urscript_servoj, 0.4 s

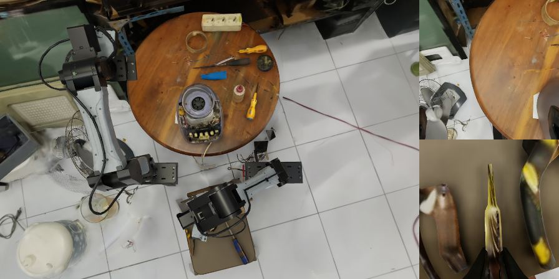R joints 117 140 50 7 -10 -52, -170 36 -195, -21 3 -98, 17 99 0, 11. L joints 12 78 99 -83 6 10, 284 272 306, 48 0 -88, 0 -100 0, 98. Camera -89 2 1104, 19 0 -98, -1 -100 0
servoj([2.0483, 2.4446, 0.8778, 0.1178, -0.1712, -0.9160]) # right
rq_move(227) # right
servoj([0.2056, 1.3630, 1.7326, -1.4500, 0.1025, 0.1822]) # left
rq_move(1) # left

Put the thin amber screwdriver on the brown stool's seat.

servoj([2.0405, 2.4760, 0.8960, 0.1260, -0.1714, -0.9172]) # right
rq_move(255) # right
